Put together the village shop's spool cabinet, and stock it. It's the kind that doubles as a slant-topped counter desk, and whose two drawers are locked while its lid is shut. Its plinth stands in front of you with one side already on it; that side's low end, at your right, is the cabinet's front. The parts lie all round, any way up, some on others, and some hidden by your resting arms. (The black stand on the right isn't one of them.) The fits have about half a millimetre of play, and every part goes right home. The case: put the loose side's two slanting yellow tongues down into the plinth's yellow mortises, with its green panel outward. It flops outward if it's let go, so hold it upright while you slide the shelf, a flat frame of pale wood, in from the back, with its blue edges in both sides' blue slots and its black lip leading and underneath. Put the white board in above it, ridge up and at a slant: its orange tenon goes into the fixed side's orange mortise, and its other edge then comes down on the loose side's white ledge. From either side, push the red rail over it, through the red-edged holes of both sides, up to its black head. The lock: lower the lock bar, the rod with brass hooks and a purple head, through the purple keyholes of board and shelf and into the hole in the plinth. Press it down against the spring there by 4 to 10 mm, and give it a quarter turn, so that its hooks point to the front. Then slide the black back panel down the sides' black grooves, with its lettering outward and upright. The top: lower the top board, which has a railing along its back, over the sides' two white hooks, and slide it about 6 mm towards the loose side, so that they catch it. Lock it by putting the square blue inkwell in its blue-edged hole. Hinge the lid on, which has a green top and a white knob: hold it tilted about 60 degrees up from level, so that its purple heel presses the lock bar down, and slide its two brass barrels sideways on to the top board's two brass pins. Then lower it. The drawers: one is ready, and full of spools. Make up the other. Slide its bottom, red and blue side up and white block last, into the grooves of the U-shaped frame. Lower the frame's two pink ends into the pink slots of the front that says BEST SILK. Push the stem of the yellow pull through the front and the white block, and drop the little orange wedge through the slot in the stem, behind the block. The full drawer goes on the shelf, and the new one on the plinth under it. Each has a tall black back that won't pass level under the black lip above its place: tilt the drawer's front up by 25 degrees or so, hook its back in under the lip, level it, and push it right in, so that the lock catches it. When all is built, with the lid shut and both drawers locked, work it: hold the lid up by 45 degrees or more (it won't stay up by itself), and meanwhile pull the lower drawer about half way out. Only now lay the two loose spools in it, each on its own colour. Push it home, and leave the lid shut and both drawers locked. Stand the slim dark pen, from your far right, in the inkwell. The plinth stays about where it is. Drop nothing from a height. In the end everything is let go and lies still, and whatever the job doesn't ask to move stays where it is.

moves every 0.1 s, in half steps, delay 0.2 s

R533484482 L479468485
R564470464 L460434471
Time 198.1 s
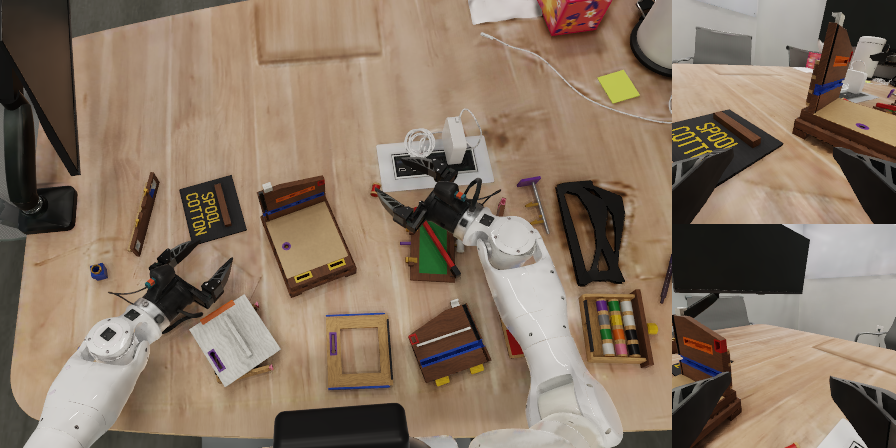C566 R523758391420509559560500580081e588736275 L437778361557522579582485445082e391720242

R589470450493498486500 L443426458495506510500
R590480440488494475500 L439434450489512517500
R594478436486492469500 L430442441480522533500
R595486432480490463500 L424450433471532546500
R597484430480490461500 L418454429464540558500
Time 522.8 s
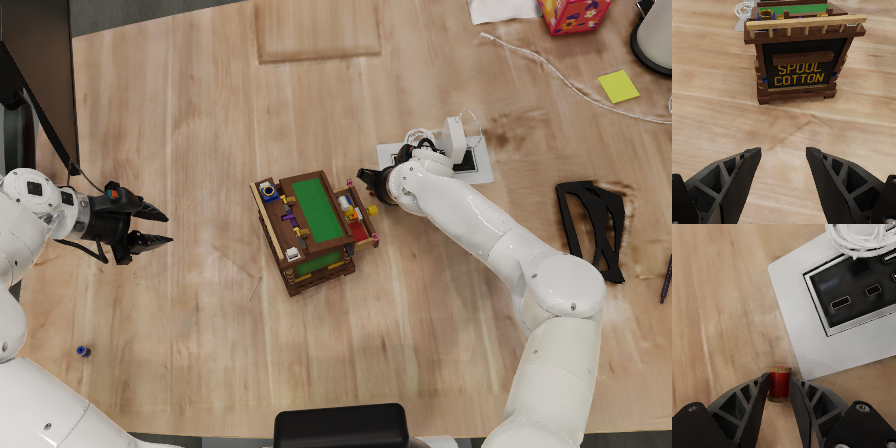C566 R517789399472587541590539479016e577706312 L423746357562577517527500404037e403649285

R502416502515428487490
R504420498517422485490
R504420494515422485490
R504432476515422485490
R500442462515422485490
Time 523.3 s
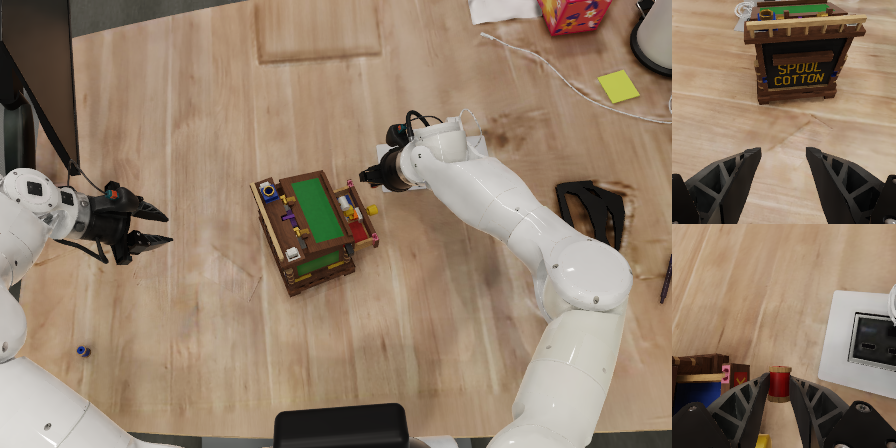C566 R516771395460587528588528538016e581694314 L423746357562577517527500404037e403649285

R496466442515420485490e502424504
R496480440515420485490e498432502
R498492432515418481490
R492494431515420483490
R485506445513426487490
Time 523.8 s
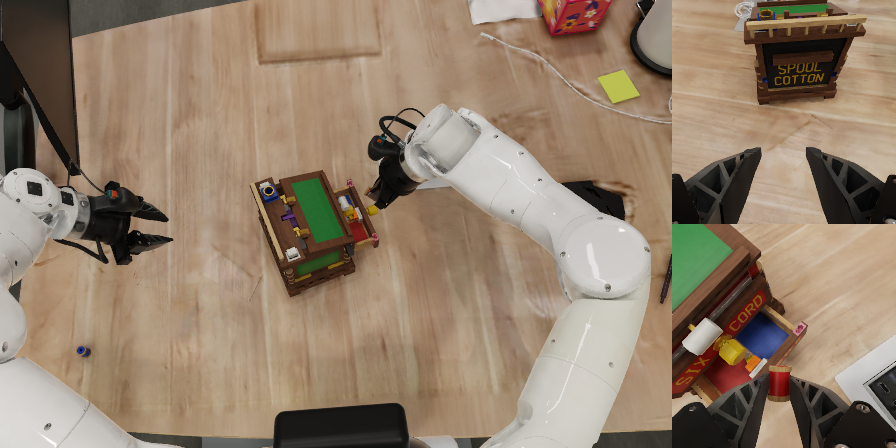C566 R515763382457590508540511591016e581678315 L423746357562577517527500404037e403649285

R482518461511434489490
R481528479507460490490
R480528493504482494490
R488516499502494498490
R496506500
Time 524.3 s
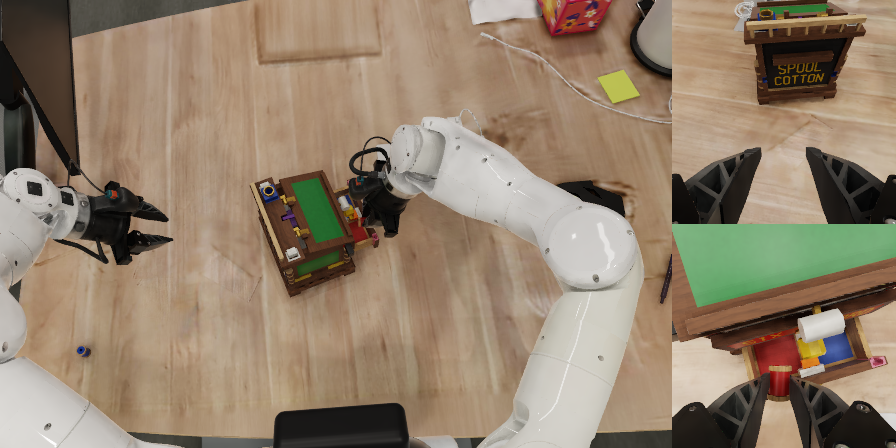C566 R511767371465594495489501599016e577674316 L423746357562577517527500404037e403649285

R502498504
R502498504
R500498504
R500498504
R502498504
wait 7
R494514500
R488528499
R484534493
R487530491
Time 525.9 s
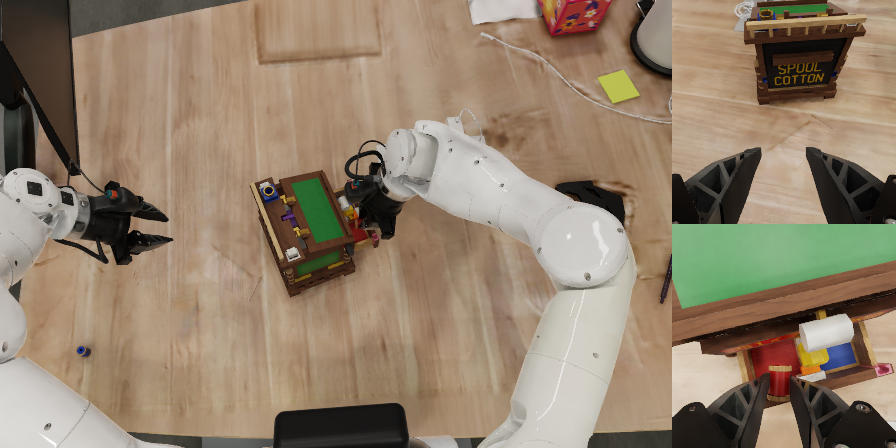C566 R510769371466594496488500599016e575675317 L423746357562577517527500404037e403649285

R486524493
R488520493
R492512496
R496504498
hold
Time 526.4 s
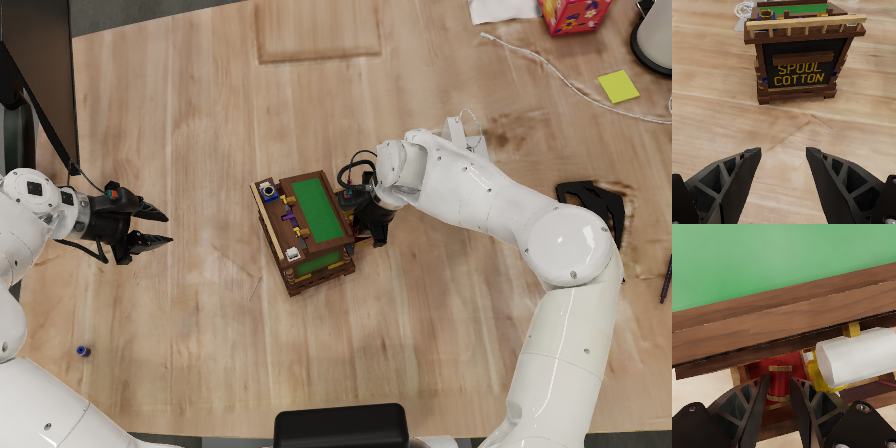C566 R507775370466594496487500599016e573678318 L423746357562577517527500404037e403649285

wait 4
R500500498500500500514
R500500500500500500512
R500500500500500500509
hold
R508476503
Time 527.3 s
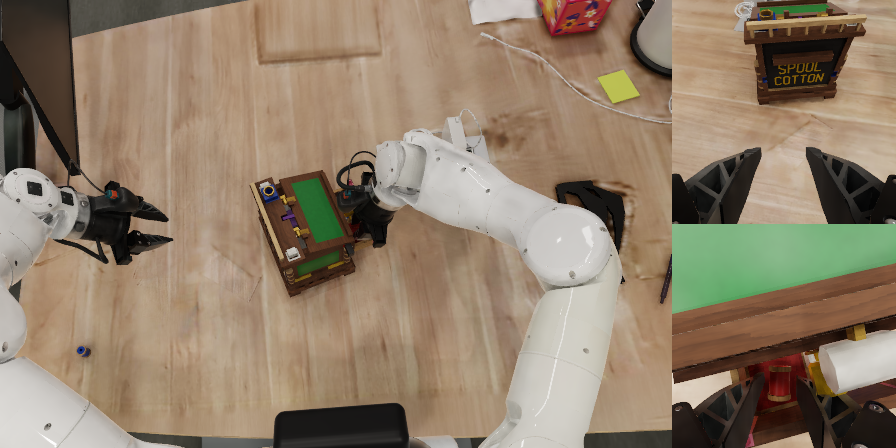C566 R507775370466594495487500599026e573678318 L423746357562577517527500404037e403649285

R518452503
R524434508
R524428506
R514452505
R504480504
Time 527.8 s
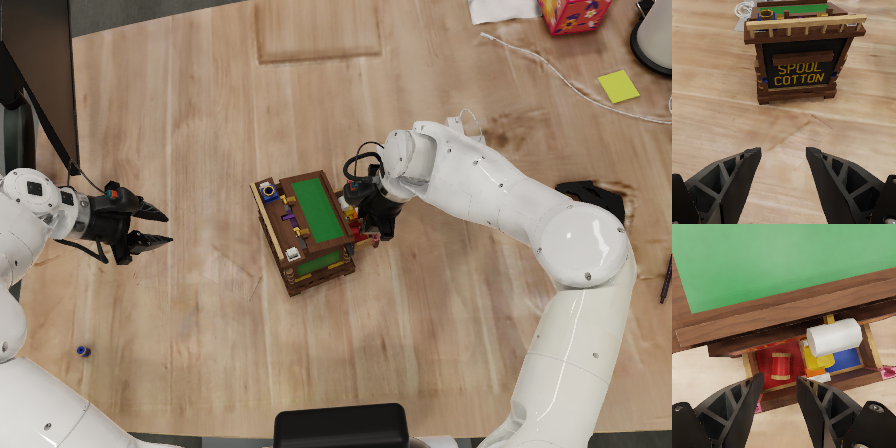C566 R511767370467594495487501599026e576674317 L423746357562577517527500404037e403649285

hold
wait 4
R540484497499506508500 L468518470491482509496
R581472493501512516500 L436536440481462519500
R608468497501518518500 L425538423477454523500
R609470493501516518500 L428532427479454523500
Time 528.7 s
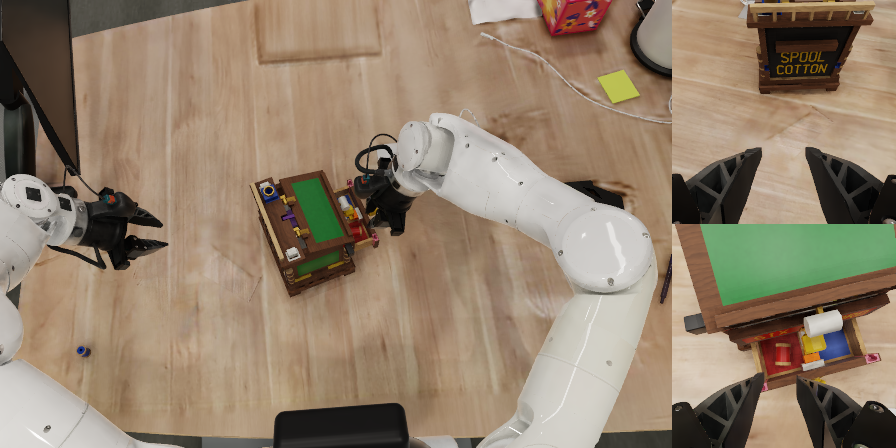C566 R516761370463593496489500599026e582671313 L418749354556581519536497407035e402647283

R607470491501516518500 L430532429477454523500
R607470493501518518500 L428534429477454523500
R607470493501516518500 L428536427477454523500
R607470493499516518500 L427538425477454523500
R598474496499516516500 L427540425477454523500
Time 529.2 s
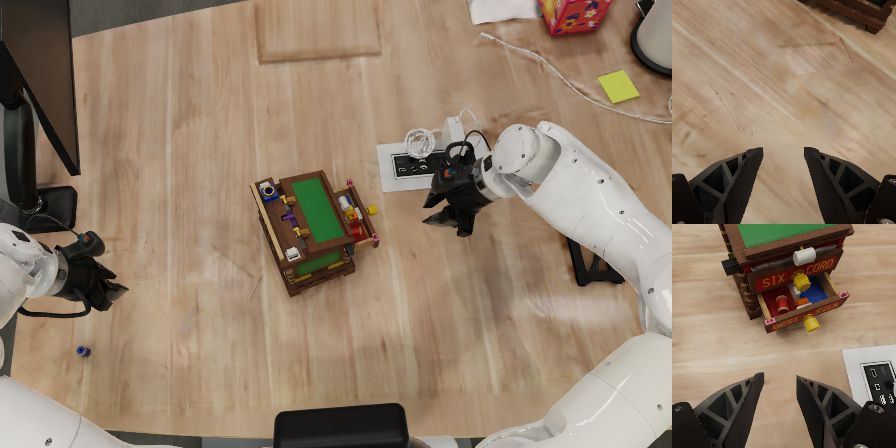C566 R539753368449586502502499600026e602671299 L400758337532593519570491429034e403639276

R586476497501516514500 L427542425475454522500
R564484498501512510500 L436544430477458521500
R548488499499508508500 L444546438479464519500
R524496500 L467544458485476511500
R510500503 L481540477492488507500
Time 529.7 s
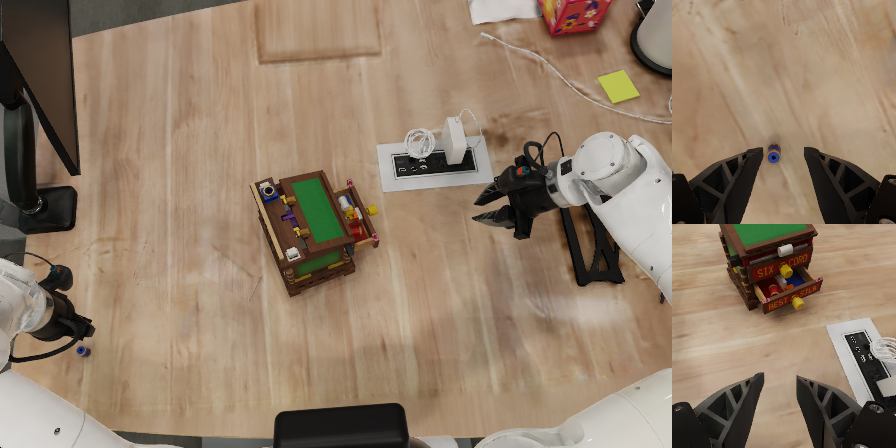C566 R562746366437578508513500599026e612674286 L379770317505600506595497469034e404640278

L495524492496496504500
L498508494
L500500498
hold
hold
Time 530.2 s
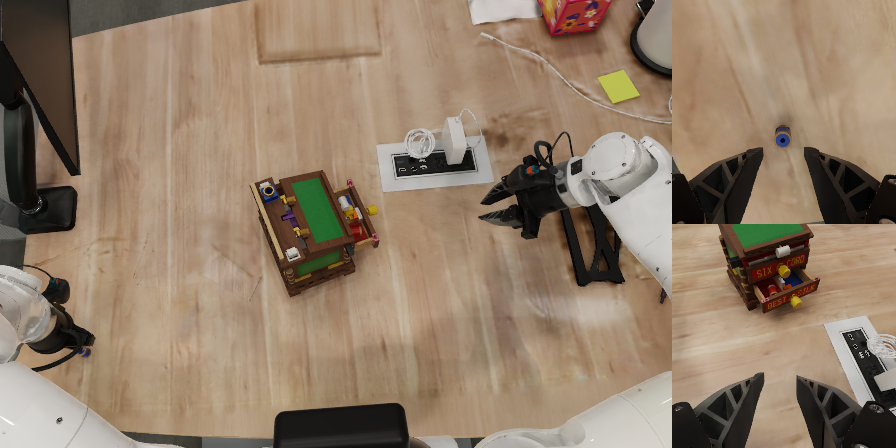C566 R563745366437577509514500599026e612674285 L376776313500600500597500477034e403644281

L498526498
L498552498
L500560496
L500554494
L498540494
L498530494
L498516498500498500466
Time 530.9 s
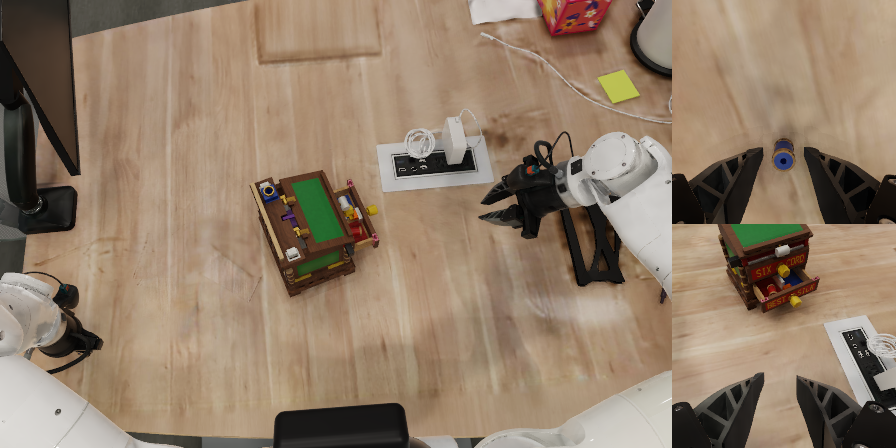C566 R564746366437577509514500599026e612674285 L376785314499600501597501477034e400651284

L500506498500498500466
L500502500500500500480
L500502500500500500483
L500502500500500500483
L500500500500500500483
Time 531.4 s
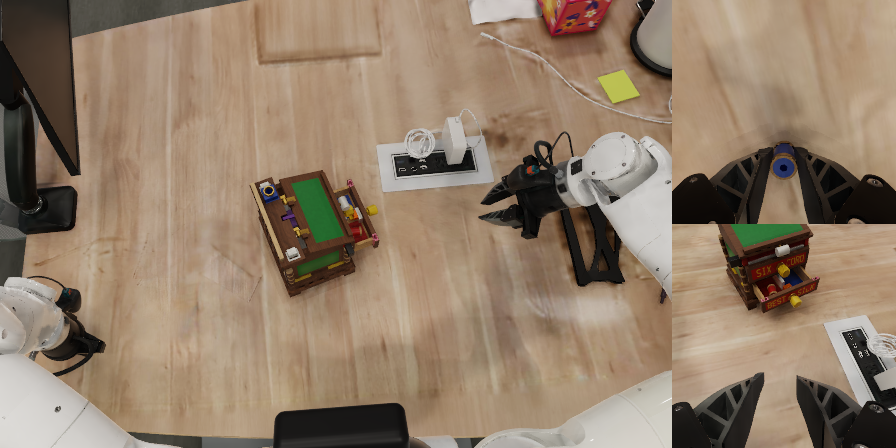C566 R564746366437577509514500599026e612674285 L376789313500600500597500478018e400653285

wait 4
L510470501500504500490
L520438501500510500490
L560438508502520500490
L594456510502528500490
L616476505500532500490
L616486505500532500490
L616494501500532500490
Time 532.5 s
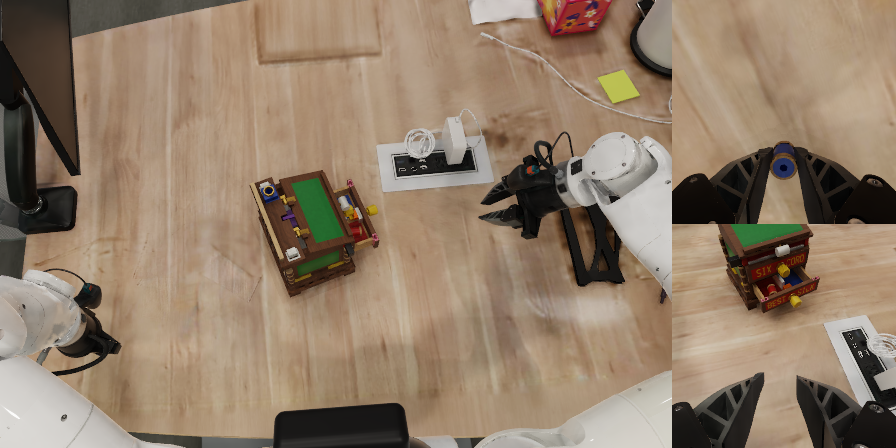C566 R564746366437577509514500599026e612674285 L389779313500600500593500464018e406643284

L616496499500532500490
L616498497500532500490e531492518
L614502497498532502490e531498524
L615504495498532500490
L615506495498532500490
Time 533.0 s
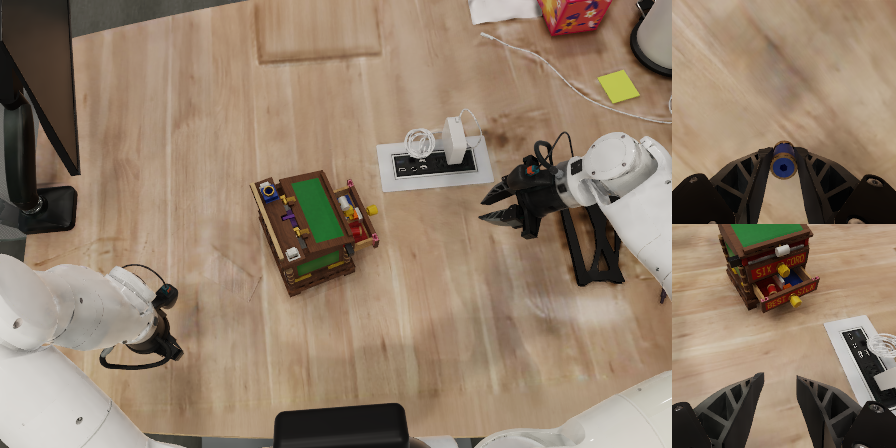C566 R564746366437577509514500599026e612674285 L419778314500600501580501440018e415638288

L615506493498532502490
L613508493498532502490
L613508491498532502490
L613510491498534502490
L613512493498534502490e562524538
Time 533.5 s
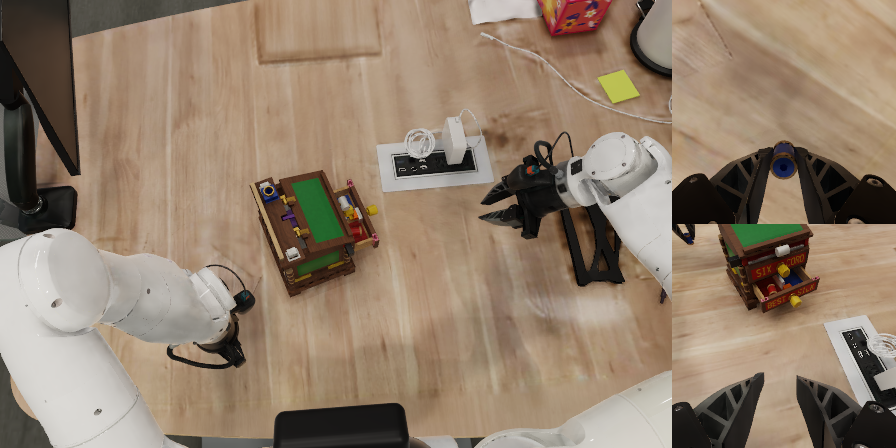C566 R564746366437577509514500599026e612674285 L448779314500600502561501421018e427640297

L612514497498532502490e562528536
L602518496498528500490
L590522496500526500490
L554530495500518502490
L526536496498510502490
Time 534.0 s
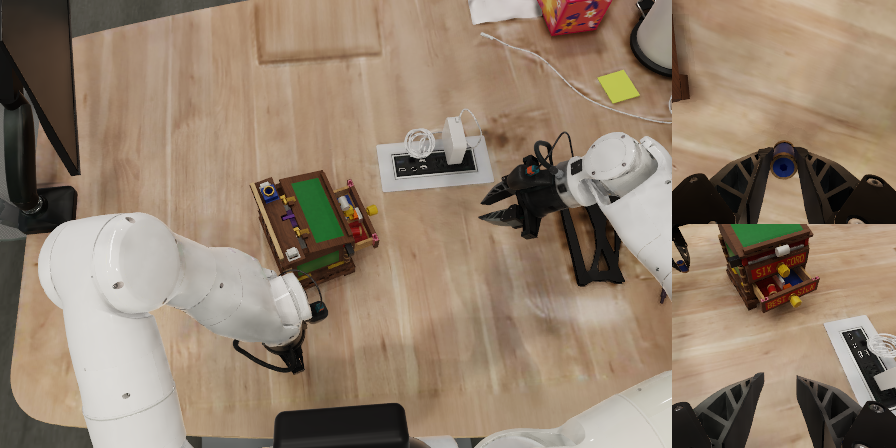C566 R564746366437577509514500599026e612674285 L476781314500600501538501407018e441646305

L508524497
L502510496
hold
hold
hold
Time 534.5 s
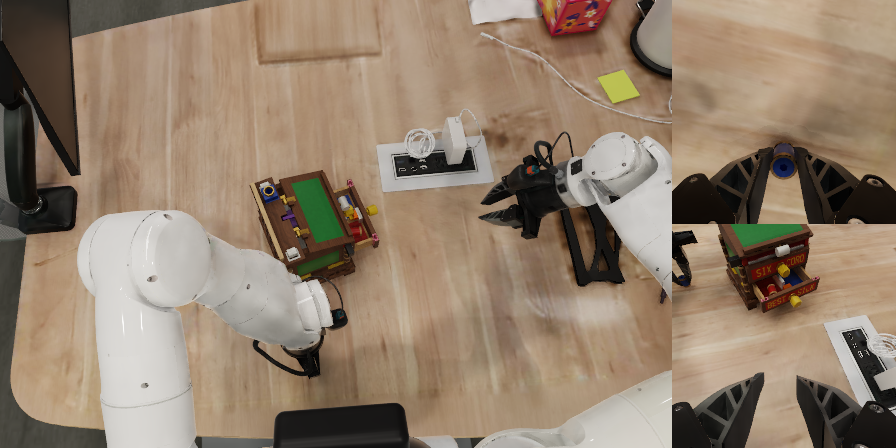C566 R564746366437577509514500599026e612674285 L481786313500600500532500405018e448651308

L498508500
L496516498502502502490
L498516500
L500514498
L500508500
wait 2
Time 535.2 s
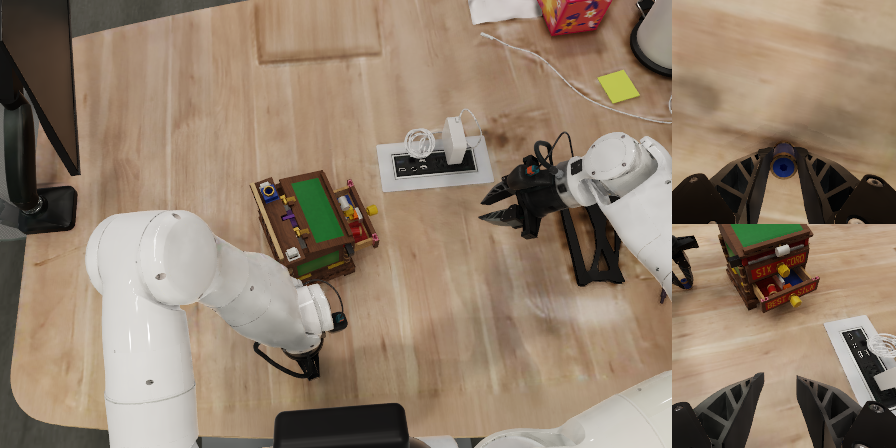C566 R564746366437577509514500599026e612674285 L481789313499600501531501405018e449653309

hold
L500502500500500500514
L500502500500500500509
L500500500500500500507
hold
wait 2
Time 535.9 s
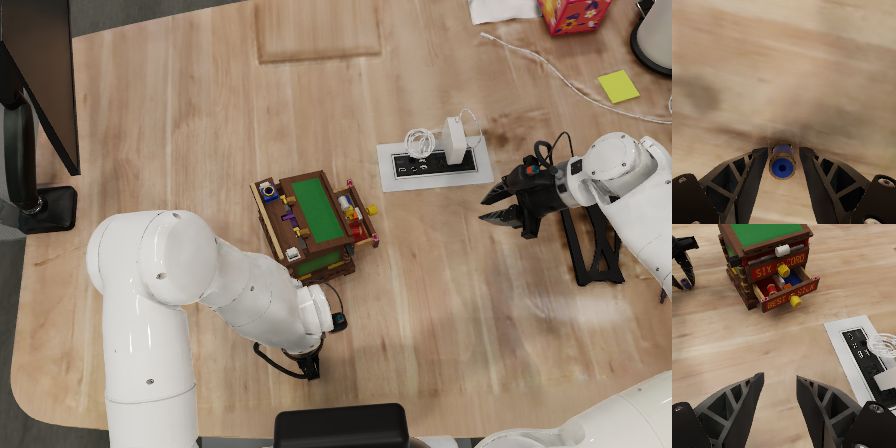C566 R564746366437577509514500599026e612674285 L481789313499600501531501405026e449653309

L500480502
L500462502
L502450500
L502446502
L502466502
L500488502
hold
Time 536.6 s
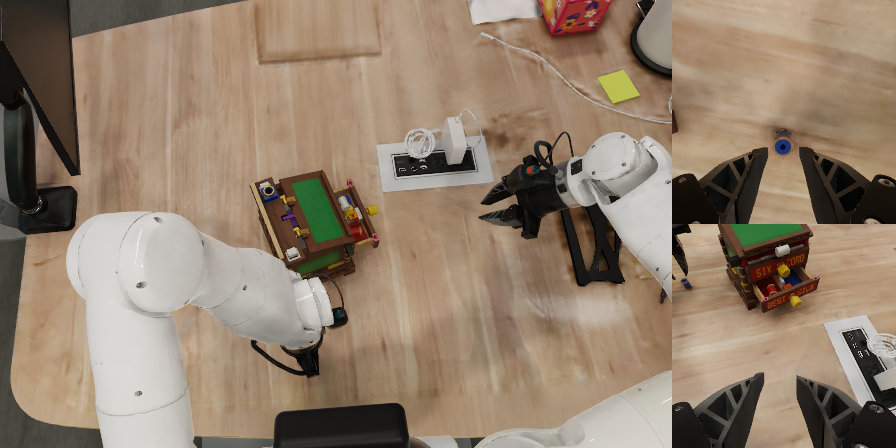C566 R564746366437577509514500599026e612674285 L481781313499600500531501405026e447646306

hold
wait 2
R470514474526468498507 L466480524503500488500
R439528450552438497507 L435462550505502478500
R420532431558428498500 L416450567510496475500
R422534429558428498500 L418448567510496473500
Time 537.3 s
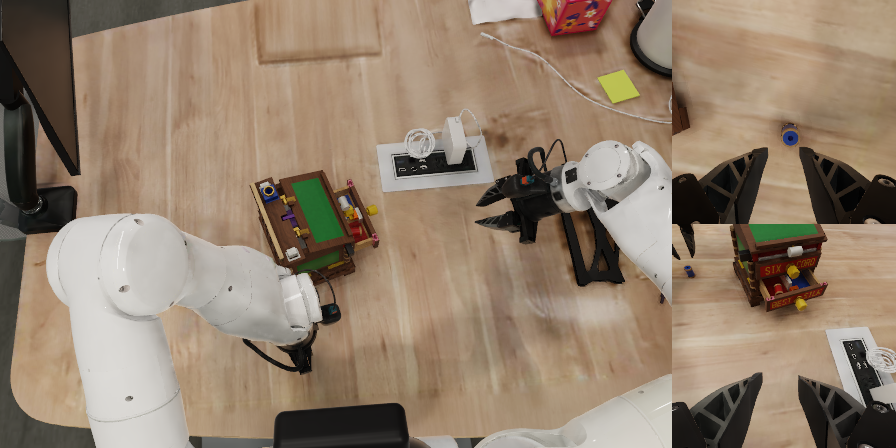C566 R560748364436577510499486599031e613675283 L477778316504600502529500404026e441643303

R422534429560426498500 L418448565508498472500
R422534431558428498500 L417448571510496473500
R422534429558430498500 L415450573512496473500
R422534431560430500500 L415450571510498473500
R420534431562430500500 L413450571510498475500
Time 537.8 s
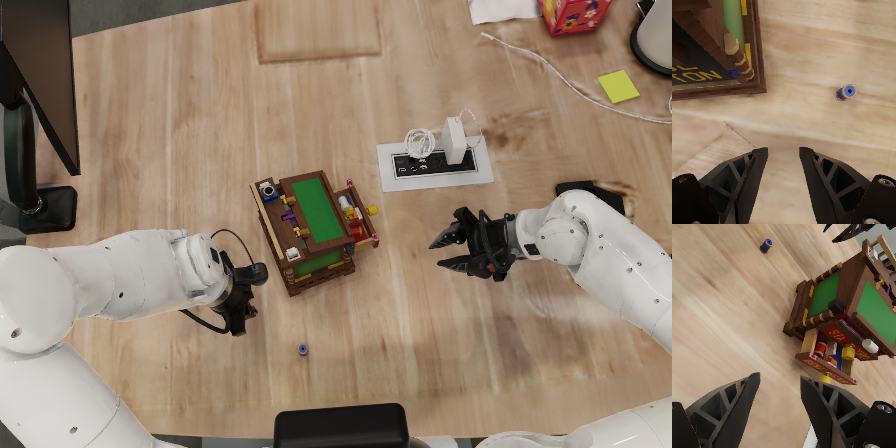C566 R541756348433574510442440554033e616678277 L457766331528596507528499404026e417638289

R420534431562430498500 L413452571512498475500
R418534429566428500500 L413452569510498475500e442540472
R416534429566428500500 L412454567508498474500
R416536427566428498500 L418460561510498477500
R417536425564432500500 L426468553507498478500
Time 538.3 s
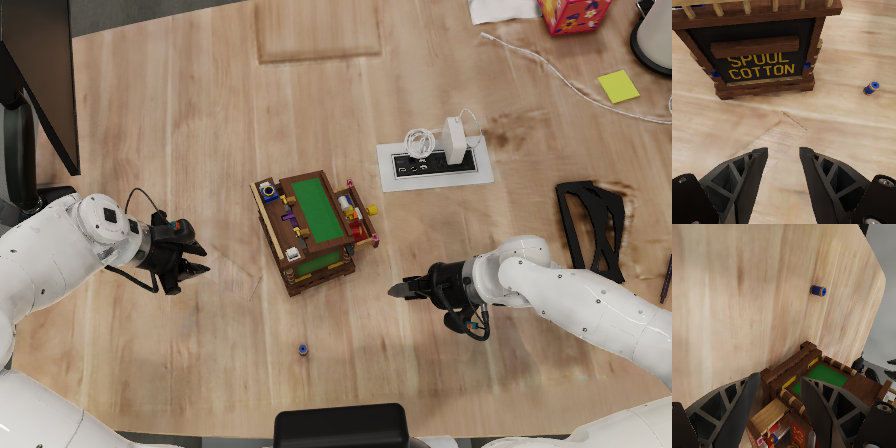C566 R524764335429570509430432480033e616682277 L438754345547587513526500404026e404642280

R420536431566434500500 L445478539505498484500
R420536429566434498500 L458490527503498490500
R424534437562438498500 L479496511
R428534441556444500500e463530552 L492502503
R444530462536462500500e467530540
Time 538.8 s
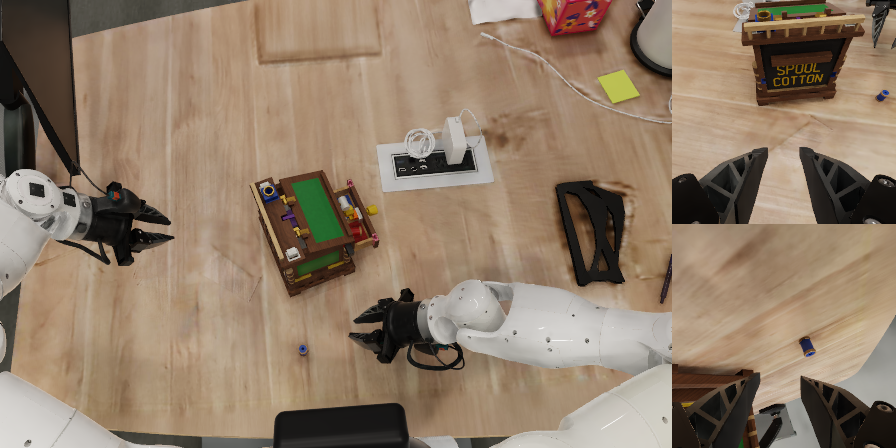C566 R502773319425566509469477408033e611686288 L423746357562577517527501404026e397652281

R457524479516480501500
R480512497508492501500
R492502497
hold
hold
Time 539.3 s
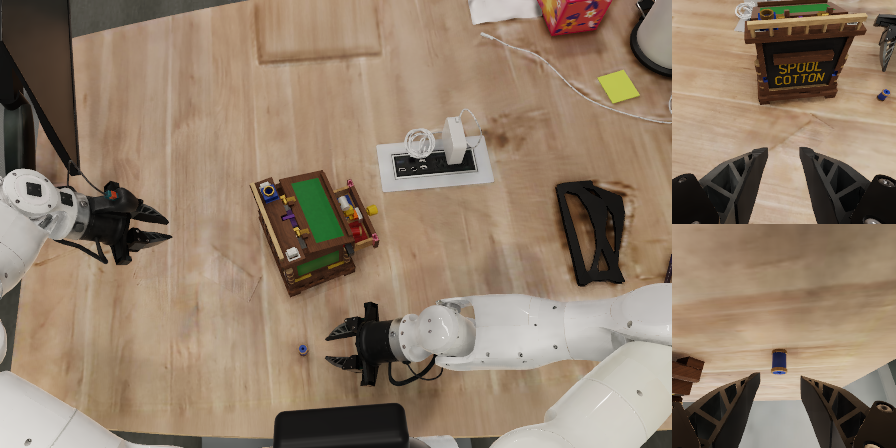C566 R492779312424565505493500400033e604691297 L422746358562577517527500404026e397653281

R498498504
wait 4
R480516501
R458532501
R452536497
R458532497
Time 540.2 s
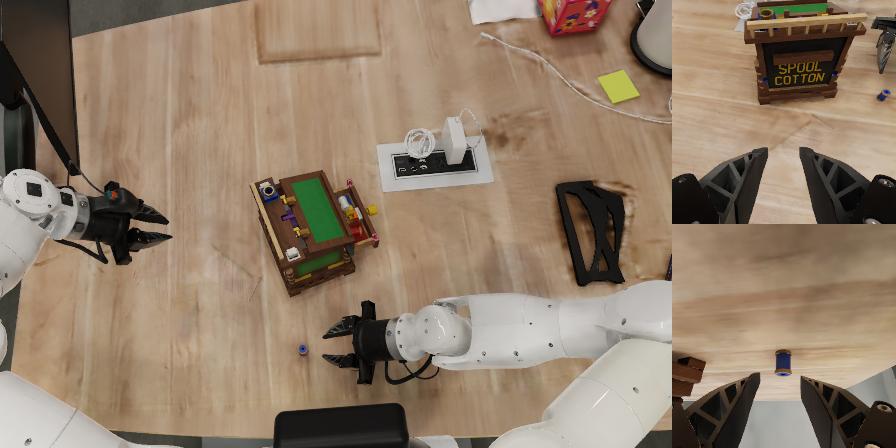C566 R489781313424564506492501400033e602693299 L422746358562577517527500404026e397653281

R472524498
R478518499
R488508499500500500467
R496502498500500500467
R500500498498500500481
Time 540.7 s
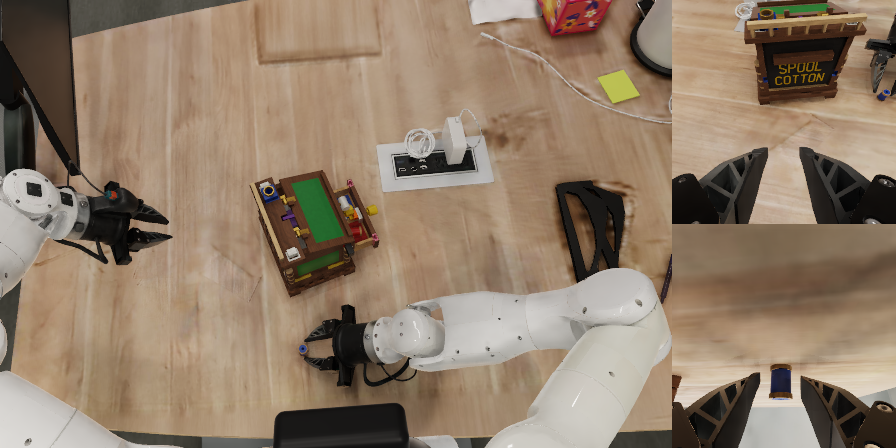C566 R482787313424564506493500400026e594698304 L422746358562577517527500404026e397653281

R500500498498500500484
R500500500500500500484
R500500500500500500484
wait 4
R502464500492508499490
R502428502486514499490
R501394514472532498490
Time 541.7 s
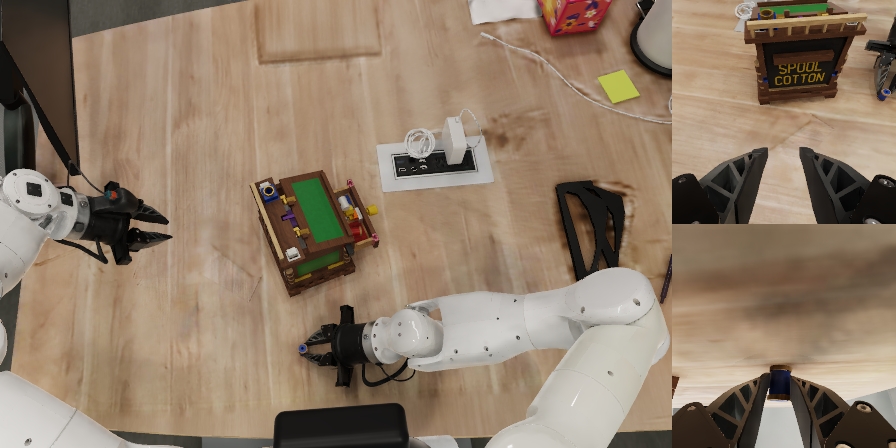C566 R481787313424565505492498400016e594698304 L422746358562577517527500404026e397653281

R504382524460548497490
R506376530458552499490
R510378535456554499490
R518392557458554499490
R525406576458552497490
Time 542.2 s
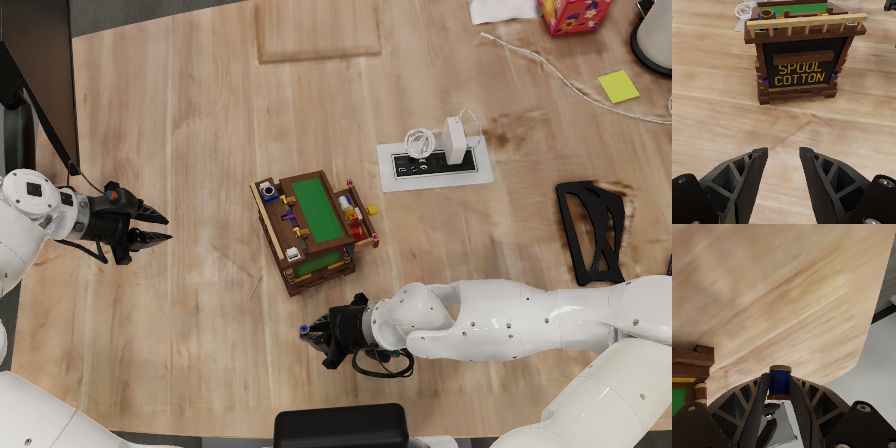C566 R483762317429570510456467417016e602690299 L422746358562577517527500404026e397653281

R534432596458552497490
R537448611458552497490
R543470615456554495490
R543478617458554495490
R543488615456554495490
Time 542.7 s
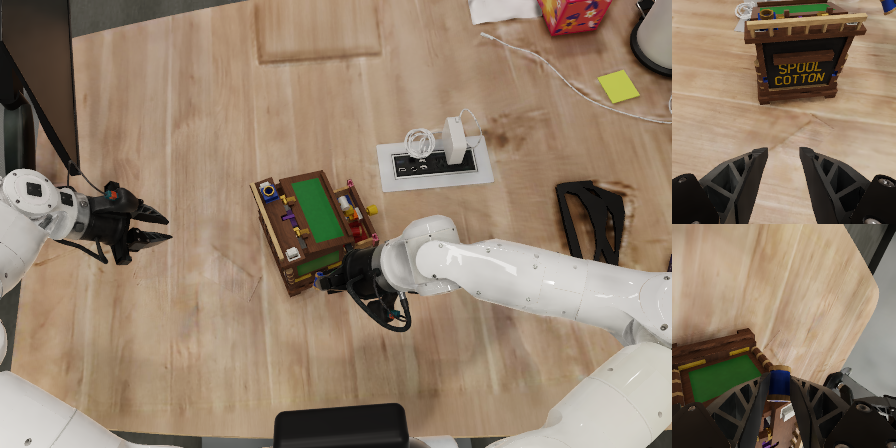C566 R491745337437577510425443468016e603682298 L422746358562577517527500404026e397653281

R543494617456554497490
R543500617456554497490
R545504615454556495490
R543512611454554493490
R541520611454554495490
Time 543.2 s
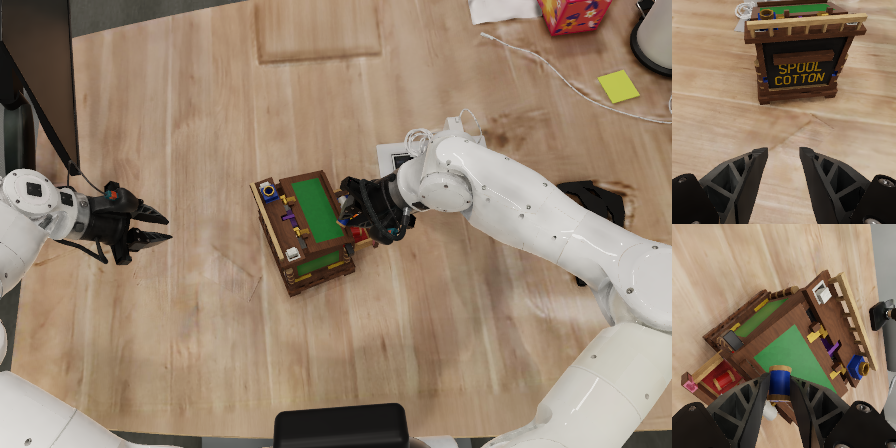C566 R502744365444582505423445532016e594679307 L422746358562577517527500404026e397653281

R530552592452554495490
R519580575452556495490
R488592531458546495490
R468592500466536498490
R463568486482516499490
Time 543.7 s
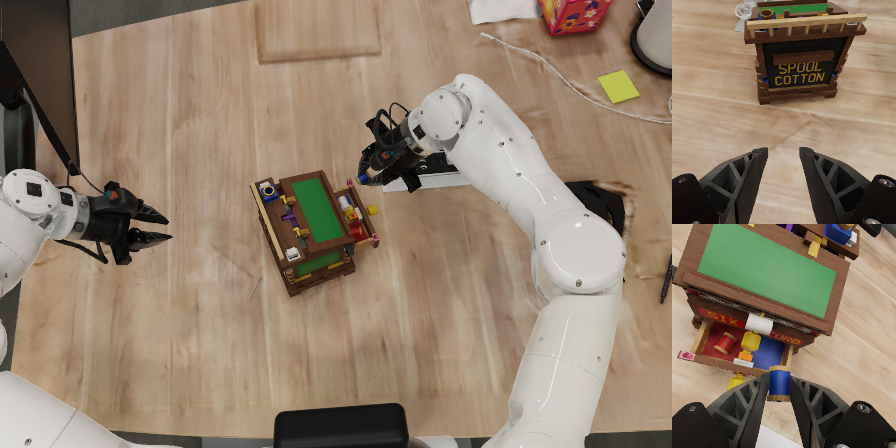C566 R510755388447585496450473582016e574684318 L422746358562577517527500404026e397653281

R475548488494504500490
R488522495
R498510498
hold
hold
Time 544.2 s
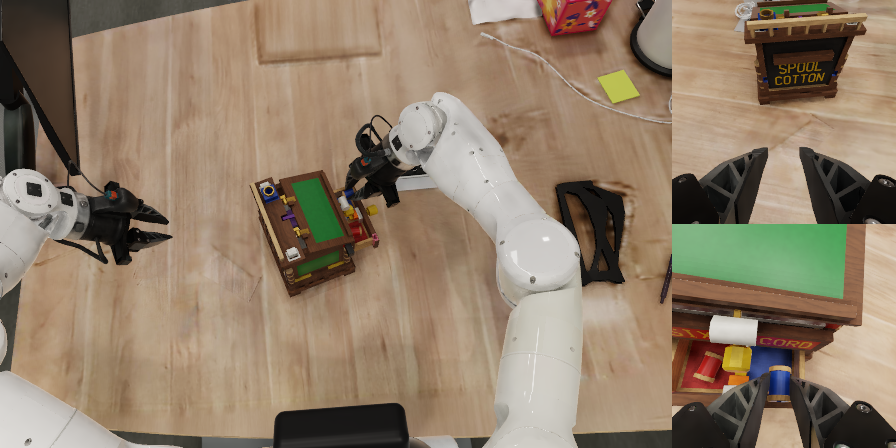C566 R504767386447585492460483590016e565691320 L422746358562577517527500404026e397653281

hold
R494514496
R488528493502500498490
R487532489
R487530487
R491524491
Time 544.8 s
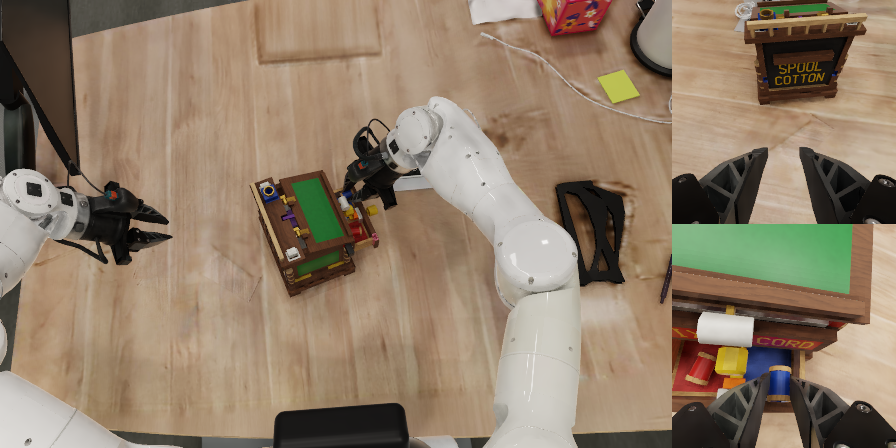C566 R503770386447585494461482590016e565693320 L422746358562577517527500404026e397653281

R492520494
R496510498
R500504498
hold
hold
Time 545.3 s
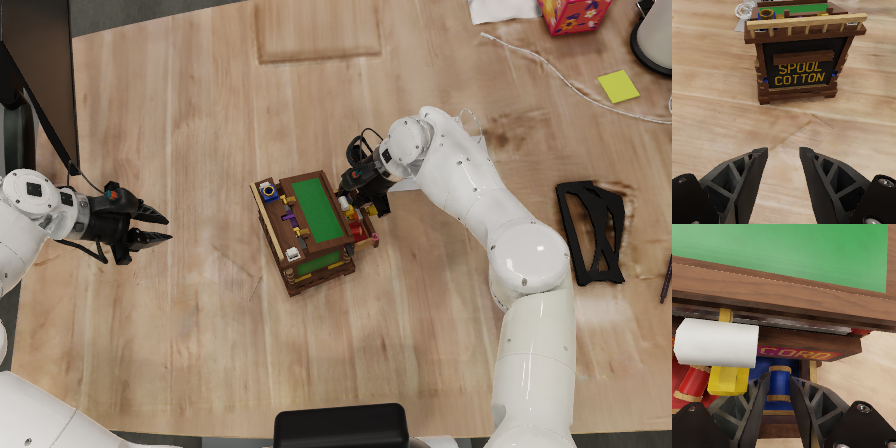C566 R500774385448585493460482590016e563695320 L422746358562577517527500404026e397653281

R502502500500500498514
R500500500500500500508
R500498500500500500505
hold
R512478503
R524456504
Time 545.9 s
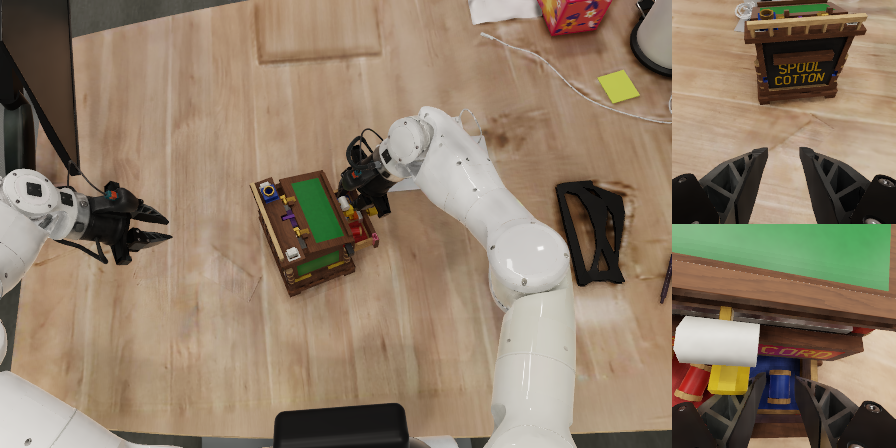C566 R501774385448585493460483590024e564694320 L422746358562577517527500404026e397653281

R534436508
R538430508
R524456508
R506482504
R496496498
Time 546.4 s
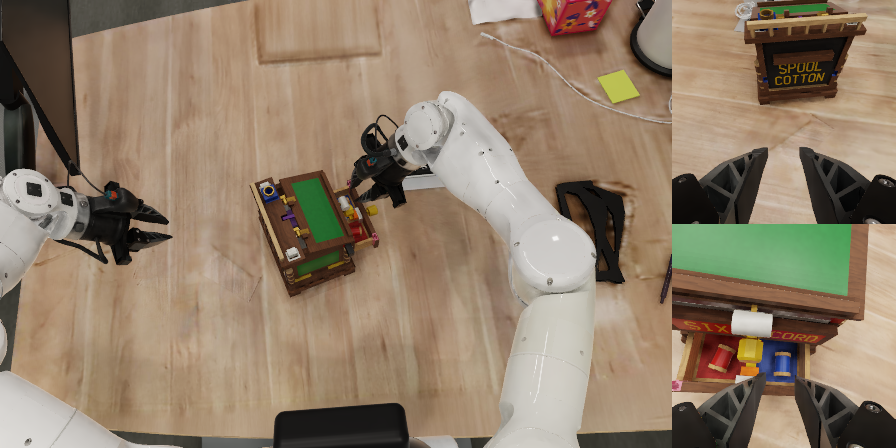C566 R508764386448585493460483590024e569690319 L422746358562577517527500404026e397653281

R496496498
R498496500
R498496500
R498496500
R498496500
R498496500
R498496502
R498496502
R498496502
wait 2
R536496496491522521477
R573496491483544541477
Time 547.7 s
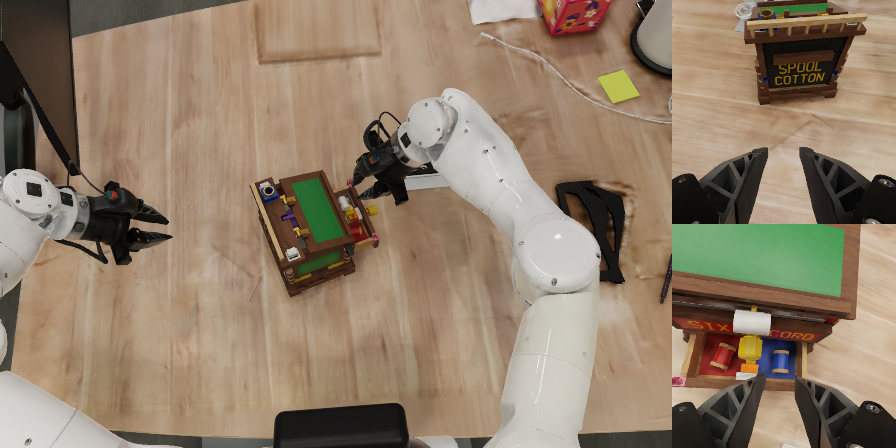C566 R508763386448585493460483590024e572690318 L422746358562577517527500404026e397653281

R597532492477554547490
R579554489477552547500
R545574489479548541500
R521580491482542537500
R493562492486526525500
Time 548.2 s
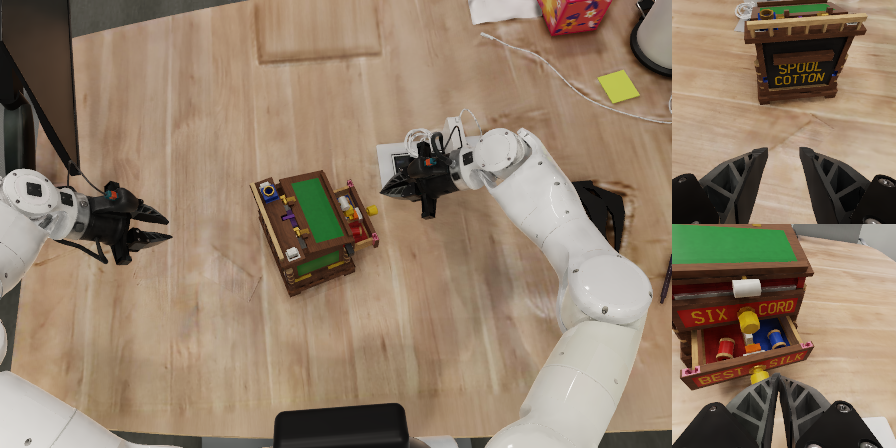C566 R521765385423563506498488599000e588698309 L422746358562577517527500404026e397653281

R486546497489516513500
R484518501496506508500
R496510498
hold
hold
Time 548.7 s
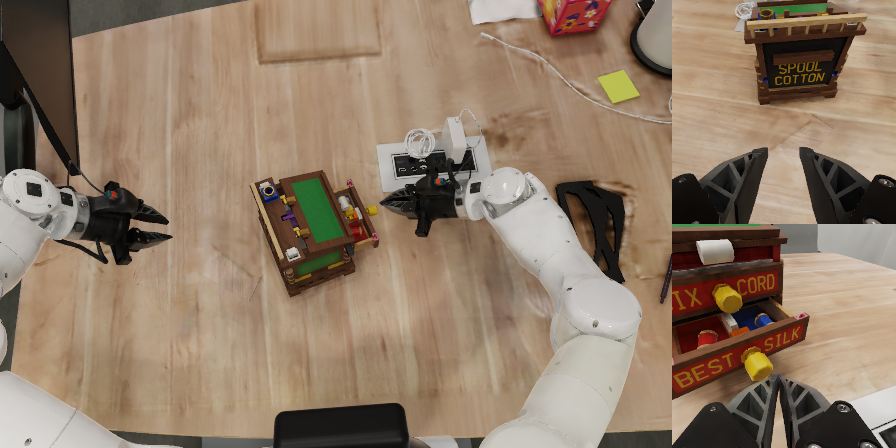C566 R521777385414548518521500598000e588708304 L422746358562577517527500404026e397653281

hold
R484502493
R471502486
R461502480
R461504480
R461504480
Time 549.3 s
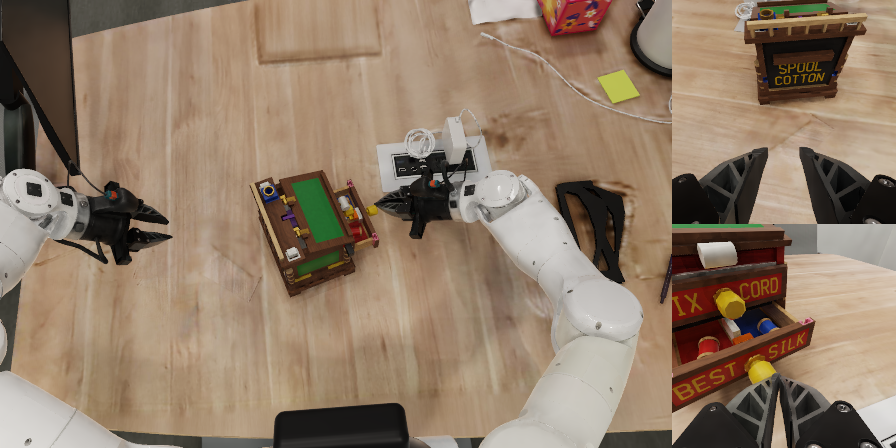C566 R518777384414548519522500598000e589709304 L422746358562577517527500404026e397653281

R463504478
R473504482
R479506487
R481506487
R477504487
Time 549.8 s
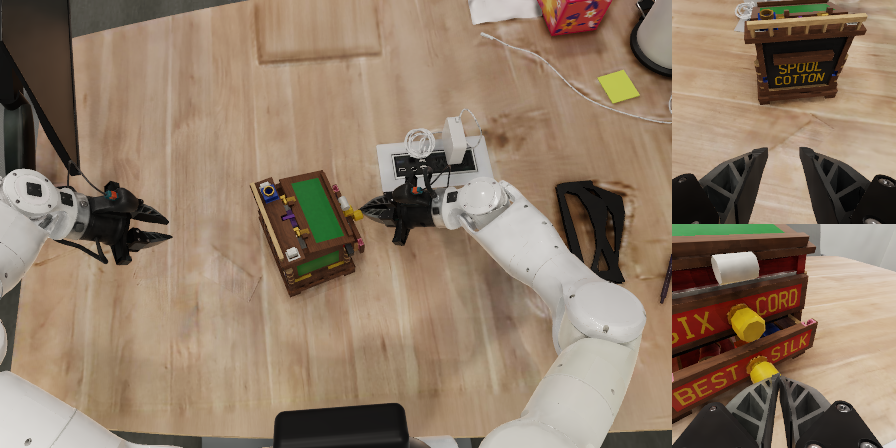C566 R510777381414548519522500598000e590709303 L422746358562577517527500404026e397653281

R479504487
R479504487
R483504485
R489504489
R495504492
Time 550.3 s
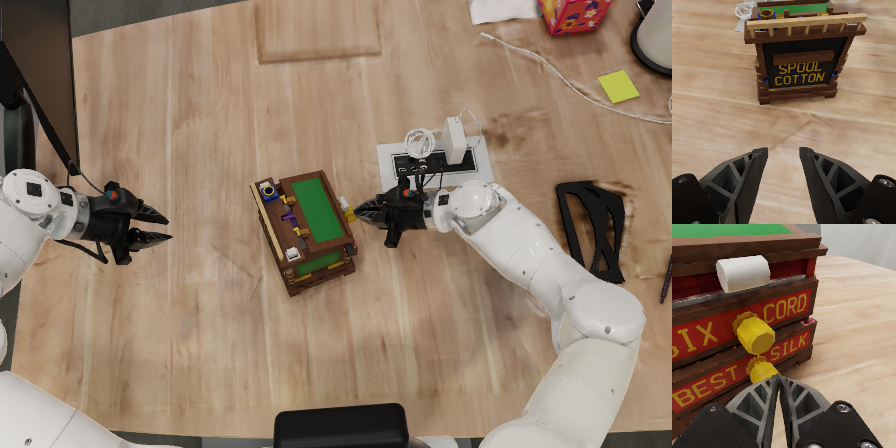C566 R506777380414548520522500597000e590709303 L422746358562577517527500404026e397653281

R496504494
R496504494
R496504494
R496504494
R496504494
R496504496
R498504498
R498502498
